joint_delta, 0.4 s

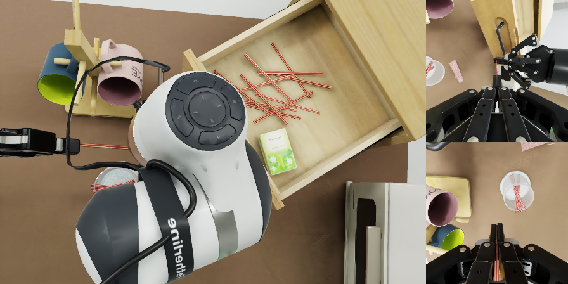R joints 16 20 5 -72 12 95 108, 606 -87 324, -1 21 -98, -100 -6 0, 3. L joints -8 9 -14 -93 -55 113 -2, 598 12 384, 4 -83 -56, 3 -56 83, 2. Camera 553 -140 1010, 10 -8 -99, 5 -99 9

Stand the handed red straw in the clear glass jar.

R500497500498500500499520 L500501500499502501500498
